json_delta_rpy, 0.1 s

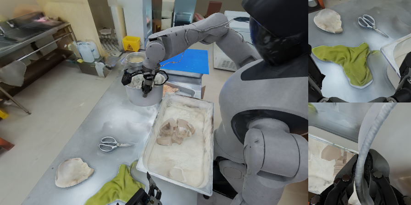R 482 63 283, 16 21 -96, 41 -90 -13, 7. L 352 449 234, 89 -36 -29, -37 -93 2, 121. Camera 252 495 773, 25 -62 -75, -93 -38 0

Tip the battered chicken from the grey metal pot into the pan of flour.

{"right": {"position": {"x": 7.6, "y": -4.4, "z": -26.0}, "rotation": {"roll": -2.1, "pitch": -1.3, "yaw": 0.1}, "grip": 0.00}}
